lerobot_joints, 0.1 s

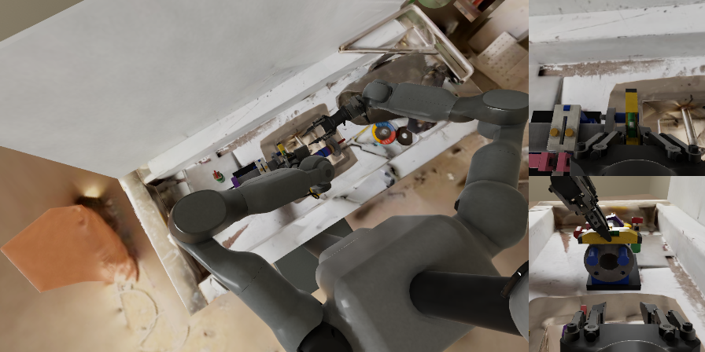R joints 1 28 -67 77 56 20 -56, 452 -147 140, 3 88 -47, 100 -3 0, 46. L joints 145 73 -91 -113 -148 -14 -69, 433 -20 184, 50 -2 -86, -4 -100 0, 16. Camera 264 182 1069, 16 -9 -98, -52 -85 0
{"right_j1.pos": 1.4, "right_j2.pos": 27.6, "right_j3.pos": -67.5, "right_j4.pos": 77.3, "right_j5.pos": 55.8, "right_j6.pos": 19.6, "right_j7.pos": -56.1, "right_grip.pos": 52, "left_j1.pos": 144.6, "left_j2.pos": 73.4, "left_j3.pos": -91.0, "left_j4.pos": -112.6, "left_j5.pos": -148.3, "left_j6.pos": -13.7, "left_j7.pos": -69.3, "left_grip.pos": 18}

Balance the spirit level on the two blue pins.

{"right_j1.pos": 1.4, "right_j2.pos": 27.6, "right_j3.pos": -67.5, "right_j4.pos": 77.3, "right_j5.pos": 55.8, "right_j6.pos": 19.6, "right_j7.pos": -56.1, "right_grip.pos": 51, "left_j1.pos": 145.2, "left_j2.pos": 73.4, "left_j3.pos": -90.4, "left_j4.pos": -112.3, "left_j5.pos": -147.9, "left_j6.pos": -14.0, "left_j7.pos": -69.1, "left_grip.pos": 0}
